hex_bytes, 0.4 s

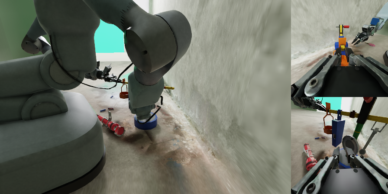R -48 359 846, -10 36 93, 97 -17 17, 19. L -163 281 1011, 88 17 -44, -44 0 -90, 12. Camera 558, 0 36 93, 100 0 0

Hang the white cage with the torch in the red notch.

80C64C84F9C274D784CBF800800800800800800FFF
